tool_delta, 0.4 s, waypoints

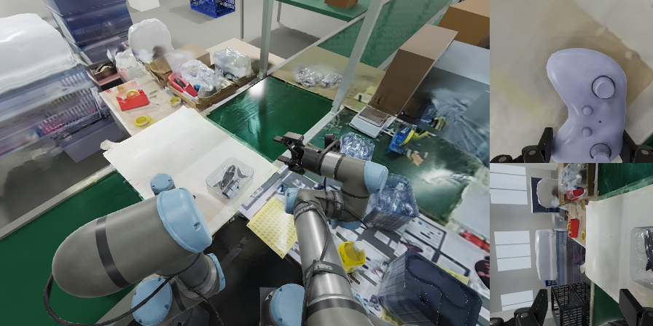R 114 561 507, -70 33 63, 25 94 -22, 76. L -289 958 430, 0 100 0, -9 0 -100, 67. Camera 972, 0 78 62, 100 -1 0

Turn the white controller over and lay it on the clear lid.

R509514516505500501503 L506496456500500501460
